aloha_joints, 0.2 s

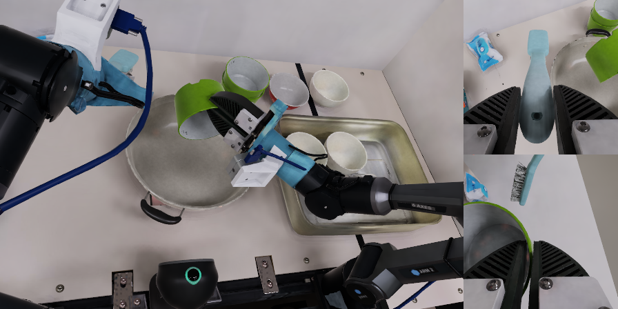R joints 42 79 -22 1 -53 -82, 293 -17 233, 74 67 1, 9 -11 99, 6. L joints -25 60 -69 2 61 -1, 273 175 301, 64 -26 -72, -38 -93 0, 30. Camera -107 193 734, 48 -35 -80, -18 -94 30
[-0.438, 1.044, -1.211, 0.034, 1.057, -0.024, 0.32, 0.731, 1.381, -0.381, 0.014, -0.928, -1.438, 0.07]

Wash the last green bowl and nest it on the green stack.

[-0.438, 1.044, -1.211, 0.034, 1.057, -0.024, 0.00, 0.730, 1.379, -0.367, 0.005, -0.930, -1.444, 0.00]
